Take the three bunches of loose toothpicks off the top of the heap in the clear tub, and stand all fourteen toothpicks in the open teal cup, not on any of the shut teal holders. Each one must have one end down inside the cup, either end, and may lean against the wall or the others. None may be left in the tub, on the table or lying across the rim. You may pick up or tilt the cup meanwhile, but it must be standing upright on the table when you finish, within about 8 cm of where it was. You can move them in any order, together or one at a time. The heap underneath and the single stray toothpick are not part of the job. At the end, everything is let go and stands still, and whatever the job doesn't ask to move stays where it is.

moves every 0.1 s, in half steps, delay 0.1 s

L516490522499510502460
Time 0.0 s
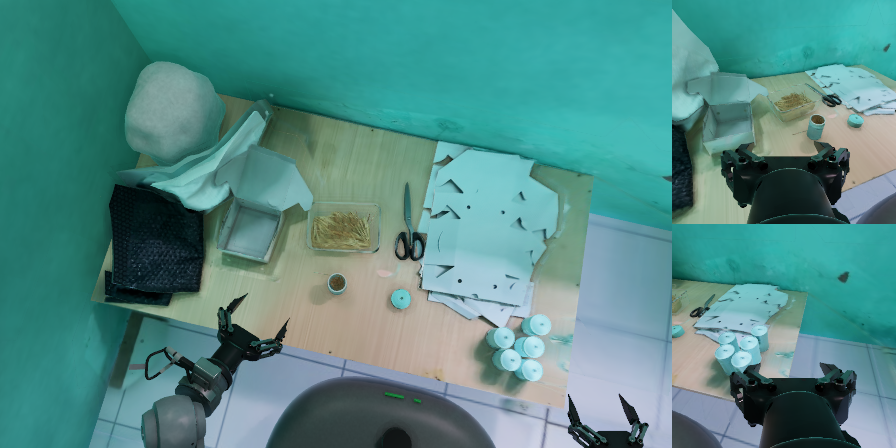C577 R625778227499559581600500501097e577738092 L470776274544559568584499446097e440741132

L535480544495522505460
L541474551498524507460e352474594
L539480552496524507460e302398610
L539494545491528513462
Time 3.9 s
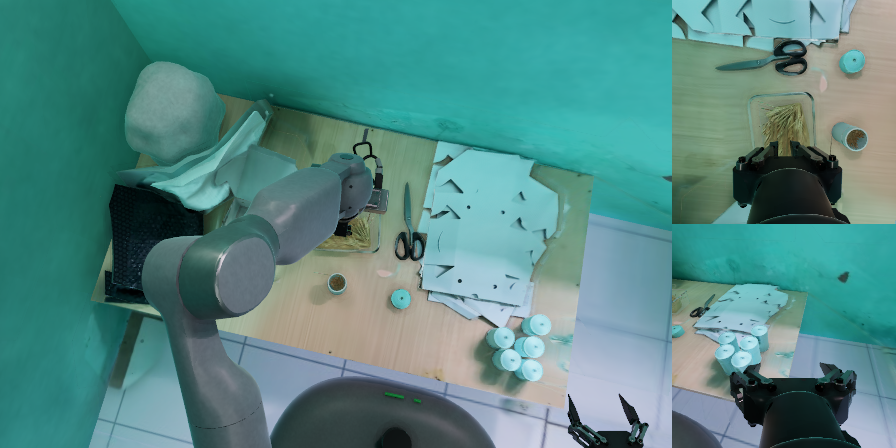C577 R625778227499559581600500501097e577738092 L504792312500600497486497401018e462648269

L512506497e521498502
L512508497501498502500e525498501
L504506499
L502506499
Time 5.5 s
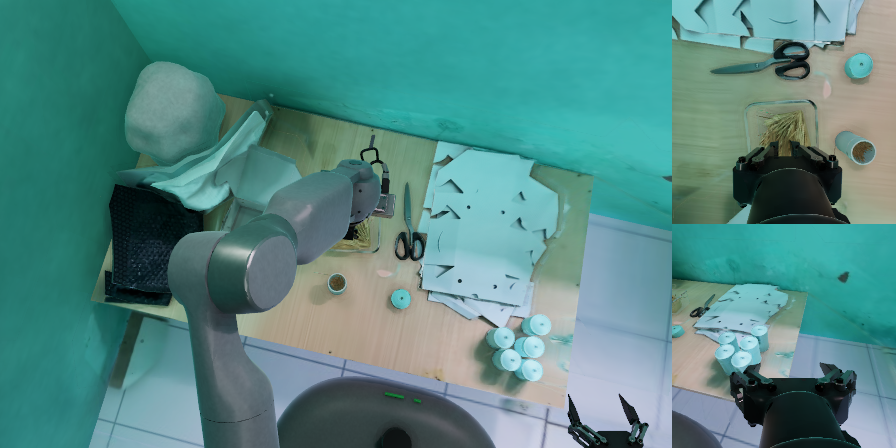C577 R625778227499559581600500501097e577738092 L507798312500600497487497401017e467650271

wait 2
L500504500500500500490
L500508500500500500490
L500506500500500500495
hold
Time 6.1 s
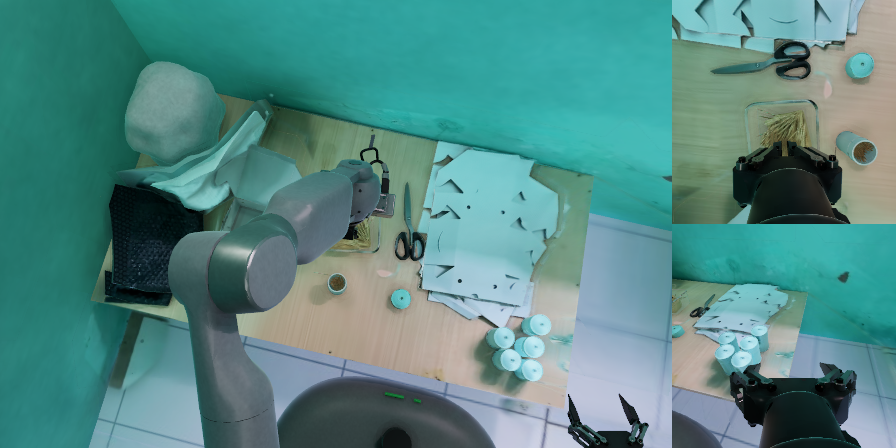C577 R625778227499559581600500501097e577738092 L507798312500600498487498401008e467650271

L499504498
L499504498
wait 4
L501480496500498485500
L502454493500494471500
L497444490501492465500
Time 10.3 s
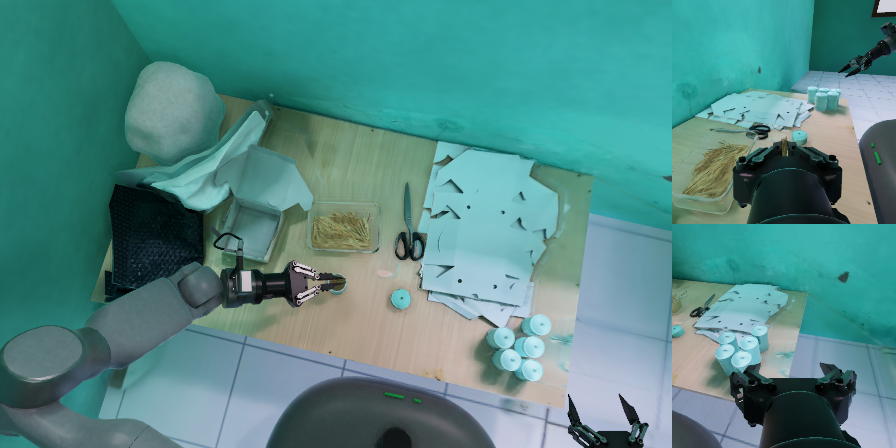C577 R625778227499559581600500501097e577738092 L508782282592537508508501400008e399680238

L497510503
L496512501
L497512503e497516497
L497512503e494518491
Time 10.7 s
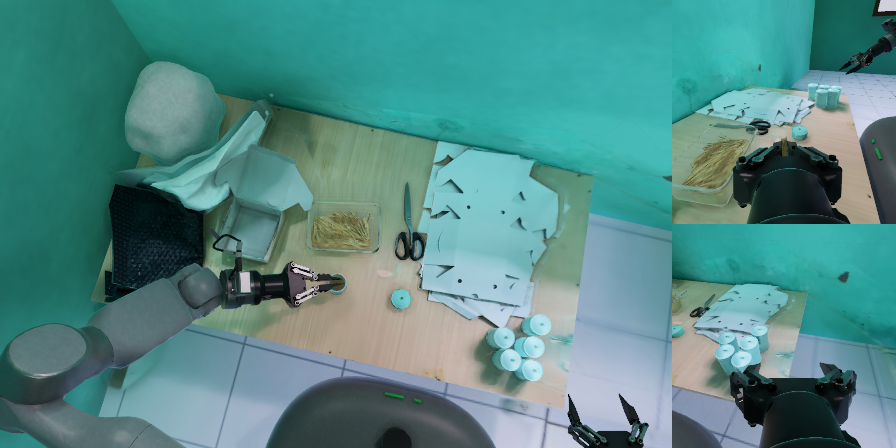C577 R625778227499559581600500501097e577738092 L507785282592537508508501400008e399682238

L495512504
L494512502
L496508501
L499502502
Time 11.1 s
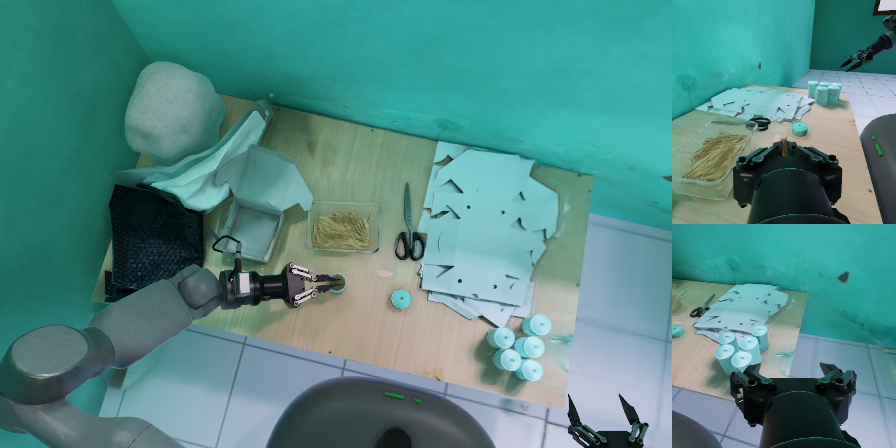C577 R625778227499559581600500501097e577738092 L506787282592538508509500400008e399684238

Le496508493
Le496508493
hold
hold
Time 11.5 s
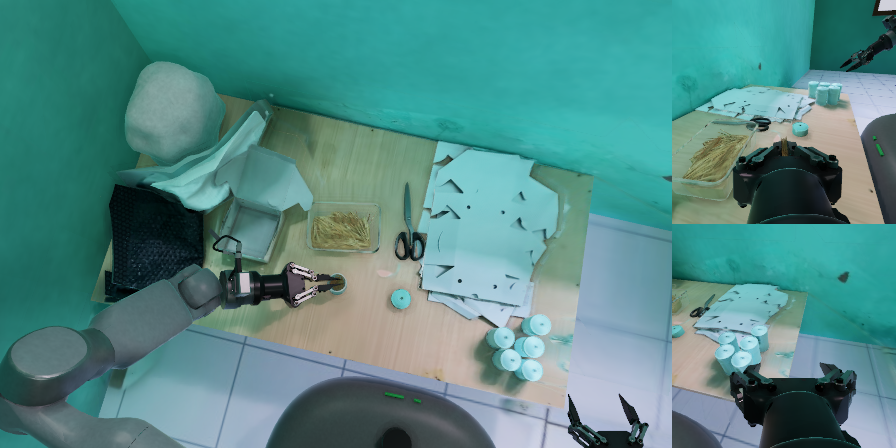C577 R625778227499559581600500501097e577738092 L506787282592537508509501400008e399685237

hold
L498502501500500500512
L501502502500500500512
L501500502500500500509
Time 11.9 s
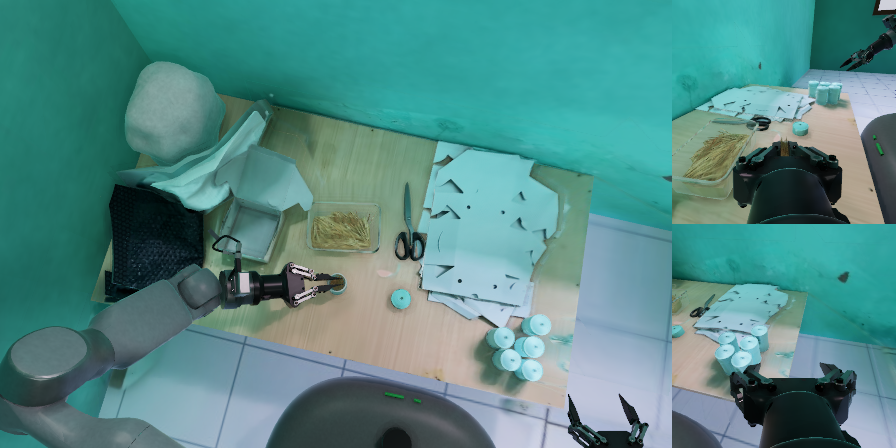C577 R625778227499559581600500501097e577738092 L506787282592538508509501400014e399685237

hold
hold
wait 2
L502486506500504515500
L501474512500506529500
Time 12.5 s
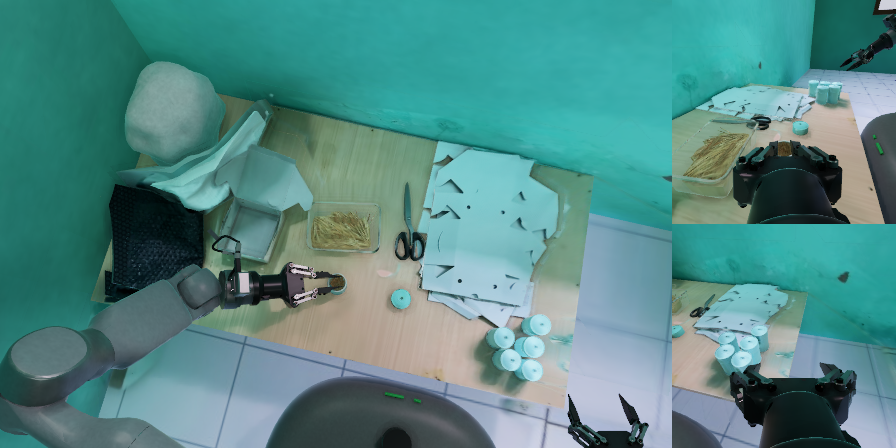C577 R625778227499559581600500501097e577738092 L506788282591540508508500400019e398684236

L507462519503506532500
L507466519501506533500
L509470525500506531500
L507478527503508532500
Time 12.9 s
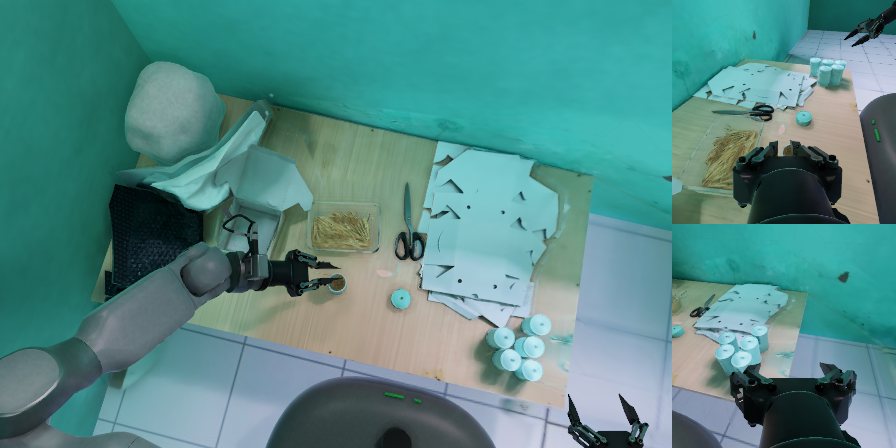C577 R625778227499559581600500501097e577738092 L505784287578562504504501400019e396680231

L505486528501508535500
L506488529501508535500
L505496532501508533500
L503500534501508533500
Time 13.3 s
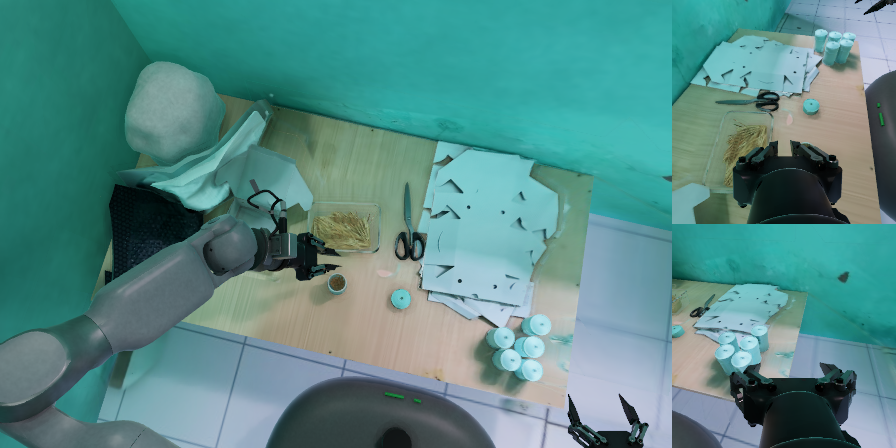C577 R625778227499559581600500501097e577738092 L505783292560580501499502400019e401673239

L499506535501506535500
L500508537501506535500
L501512535501506535500
L499516534501506535500
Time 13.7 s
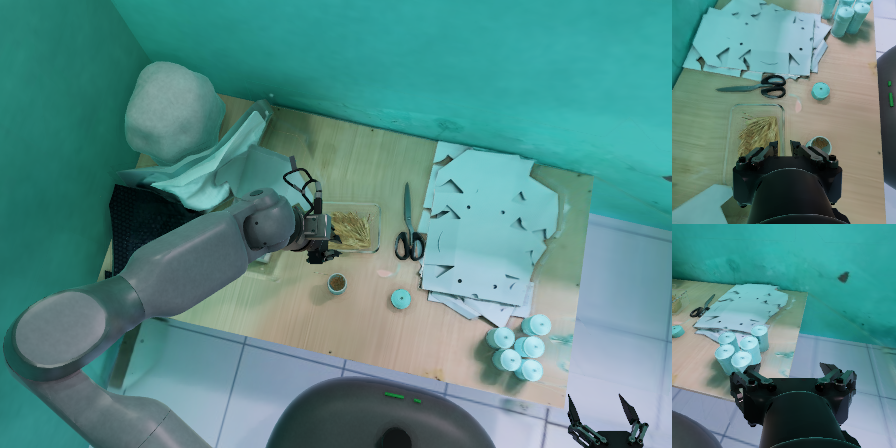C577 R625778227499559581600500501097e577738092 L504785299538593499493501400019e414665252

L500512516499504521500
L500512515499502519500
L494518516500502523500
L500514516499504521500e577468533
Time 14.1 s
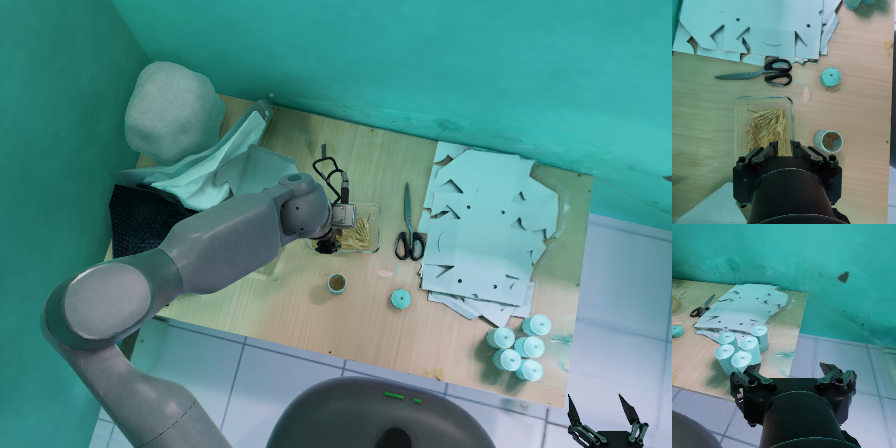C577 R625778227499559581600500501097e577738092 L504788304520598498491500400019e427660261

L496510509499502513500e557468520
L495508512501502512500
L494512508501502512500
L497512505499502513500
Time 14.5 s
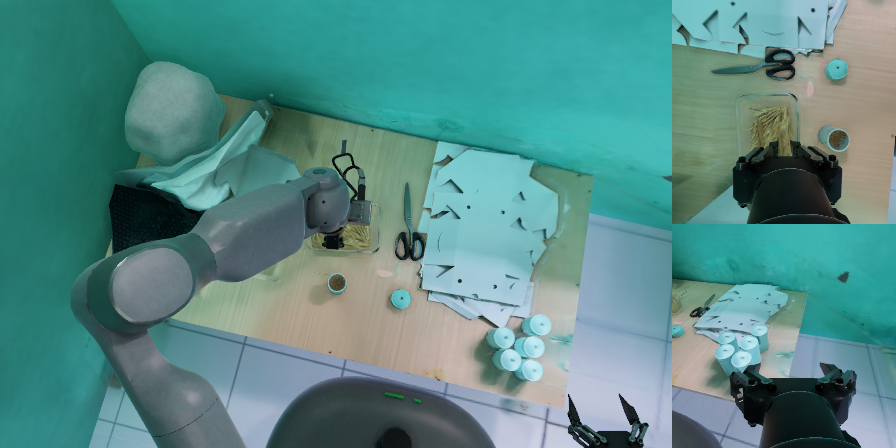C577 R625778227499559581600500501097e577738092 L503790306510599497489499401019e439655265

L495514505499502513500e564476514
L496514507502502514500e574470513
L492508510501502512500
L493504506500500506500
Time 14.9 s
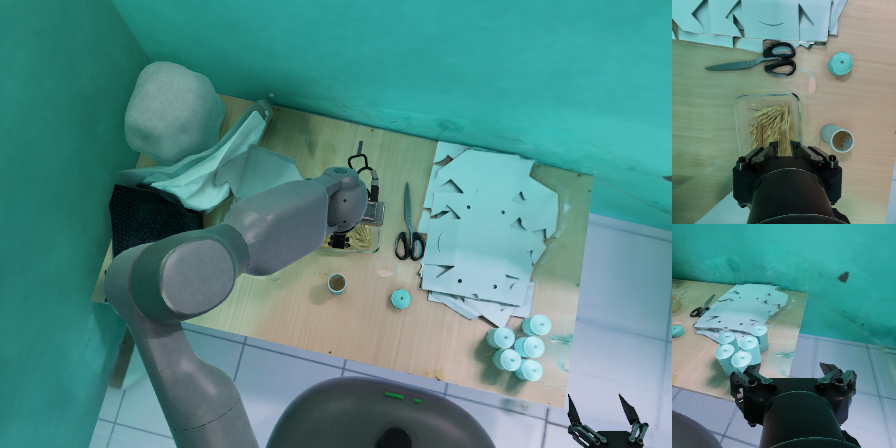C577 R625778227499559581600500501097e577738092 L503792306502600497487497401019e449651268

L495504504
L496504499
L496502499
hold
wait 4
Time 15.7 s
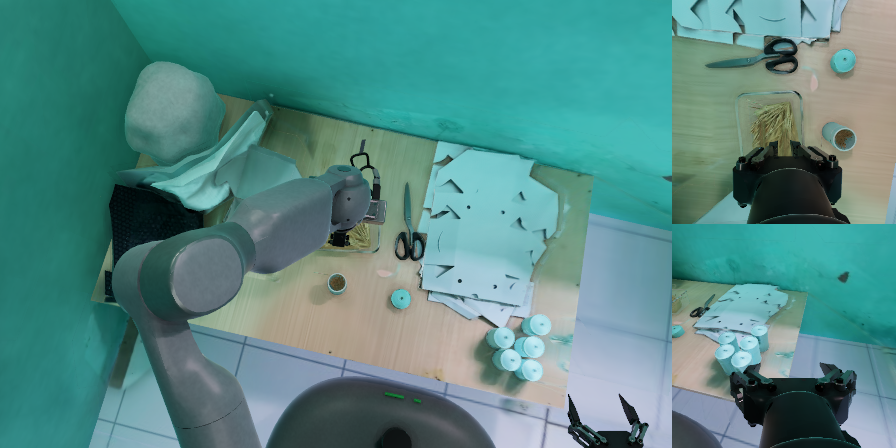C577 R625778227499559581600500501097e577738092 L503792307500600497487497401019e452651269

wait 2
L506508498
L512514497
L510512497
L508508500e534484501
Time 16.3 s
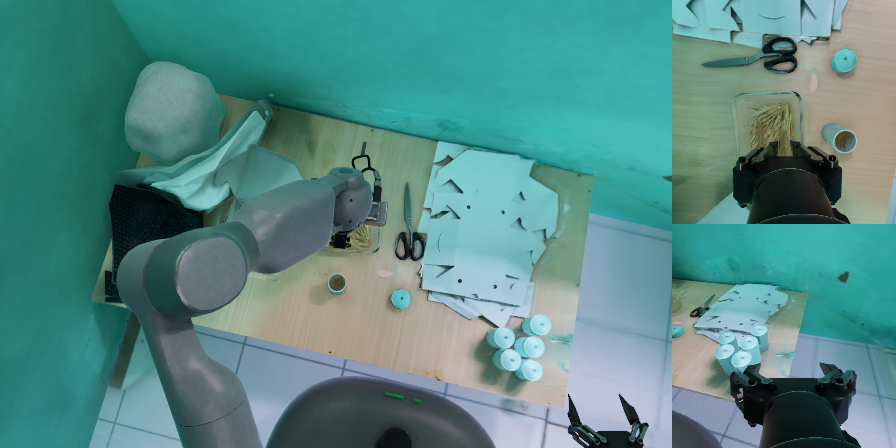C577 R625778227499559581600500501097e577738092 L503794306499600497487496401019e453652269

L507510502e540480502
L499510504502504501500
L497512505
L501512502
